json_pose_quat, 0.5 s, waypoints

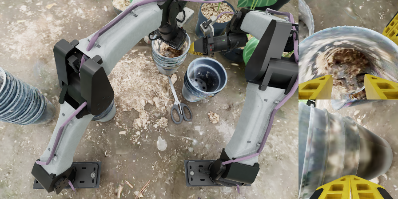R 462 -199 119, 10 91 -40, 32 -41 -85, 0. L 464 -119 166, 36 -30 -88, -62 -78 1, 37. Camera 52 -20 607, 36 -1 -93, -1 -100 0
{"right": {"position": [0.462, -0.199, 0.119], "rotation": [0.531, -0.831, -0.110, -0.128], "gripper": 0.000}, "left": {"position": [0.464, -0.119, 0.166], "rotation": [0.086, 0.917, -0.317, 0.227], "gripper": 0.037}}

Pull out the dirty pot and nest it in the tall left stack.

{"right": {"position": [0.462, -0.197, 0.118], "rotation": [0.531, -0.831, -0.112, -0.125]}, "left": {"position": [0.469, -0.123, 0.137], "rotation": [0.081, 0.918, -0.318, 0.222], "gripper": 0.036}}
